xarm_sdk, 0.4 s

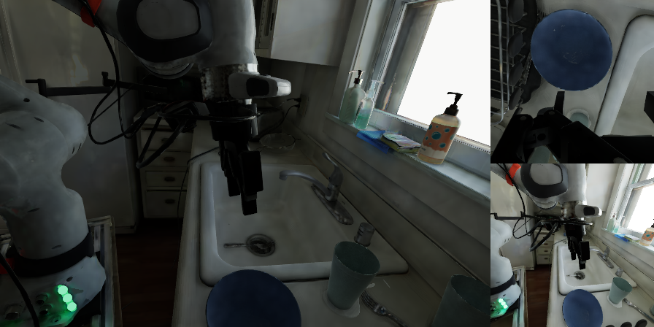R 301 -183 244, 8 -24 -97, 17 96 -22, 80. Camera 121 -478 479, 47 78 -42, 88 -47 11
arm.set_servo_cartesian([300.6, -183.1, 244.0, -167.0, 6.9, 171.7])
arm.set_gripper_position(780)

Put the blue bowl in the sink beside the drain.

arm.set_servo_cartesian([270.3, -197.9, 194.5, -166.3, 1.0, 202.2])
arm.set_gripper_position(565)
